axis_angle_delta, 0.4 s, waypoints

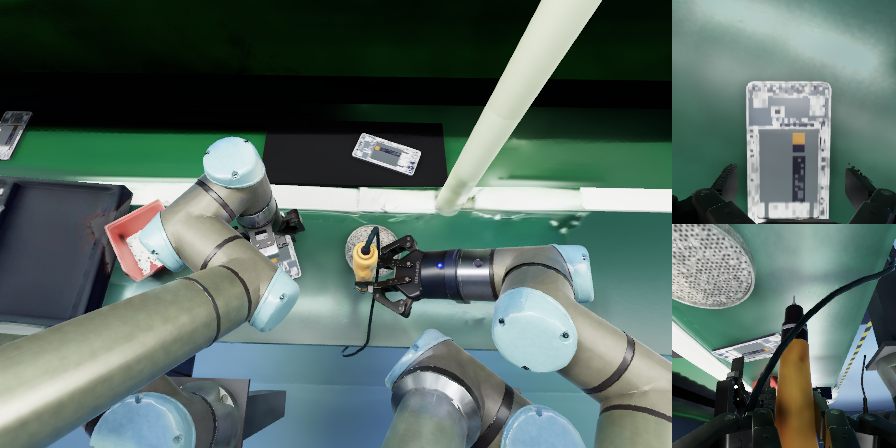R 252 -37 183, 13 83 -55, -99 15 0, 31. L 350 155 75, 0 0 -100, -33 94 0, 87. Camera 77 2 783, 41 2 -91, 3 -100 -1

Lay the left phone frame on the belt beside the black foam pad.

right position: 0.0 0.0 0.0; gripper: 0.0
left position: 0.1 0.0 -0.6; rotation: -0.39 0.91 -0.10 0.3; gripper: 8.8
